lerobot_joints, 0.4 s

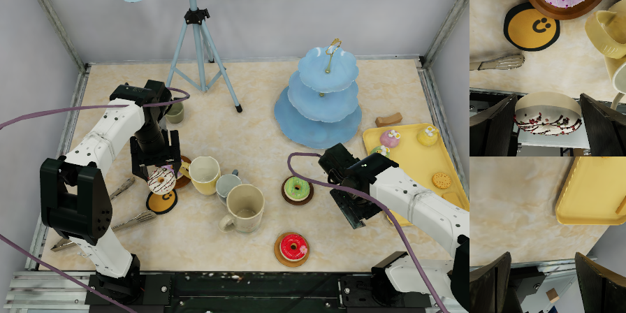R joints 32 69 45 -64 27 4, 169 -290 97, 25 -37 -90, 40 -80 44, 66. L joints -14 96 81 -77 1 -25, 253 231 131, -5 -1 -100, 20 -98 0, 66. Camera -172 9 979, 49 4 -87, 1 -100 -4
{"right_j1.pos": 31.8, "right_j2.pos": 69.2, "right_j3.pos": 45.3, "right_j4.pos": -64.2, "right_j5.pos": 27.4, "right_j6.pos": 4.0, "right_grip.pos": 74, "left_j1.pos": -13.9, "left_j2.pos": 96.1, "left_j3.pos": 80.5, "left_j4.pos": -76.7, "left_j5.pos": 1.1, "left_j6.pos": -24.9, "left_grip.pos": 74}

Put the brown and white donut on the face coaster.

{"right_j1.pos": 25.6, "right_j2.pos": 64.3, "right_j3.pos": 45.2, "right_j4.pos": -62.3, "right_j5.pos": 24.2, "right_j6.pos": 41.6, "right_grip.pos": 74, "left_j1.pos": -9.2, "left_j2.pos": 98.8, "left_j3.pos": 72.6, "left_j4.pos": -67.0, "left_j5.pos": -0.4, "left_j6.pos": -21.5, "left_grip.pos": 71}
